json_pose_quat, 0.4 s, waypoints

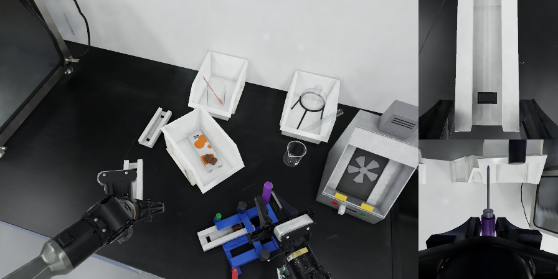R 435 -69 160, 77 63 -7, -63 77 1, 18. L 326 236 126, 35 21 -91, 41 -91 -5, 47. Camera 171 -8 790, 51 16 -84, 30 -95 1
{"right": {"position": [0.435, -0.069, 0.160], "rotation": [0.642, -0.244, 0.689, 0.232], "gripper": 0.018}, "left": {"position": [0.326, 0.236, 0.126], "rotation": [0.069, -0.957, -0.202, -0.195], "gripper": 0.047}}

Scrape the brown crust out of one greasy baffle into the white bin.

{"right": {"position": [0.434, -0.068, 0.159], "rotation": [0.641, -0.248, 0.688, 0.233], "gripper": 0.000}, "left": {"position": [0.339, 0.197, 0.079], "rotation": [0.088, -0.934, -0.271, -0.215], "gripper": 0.004}}
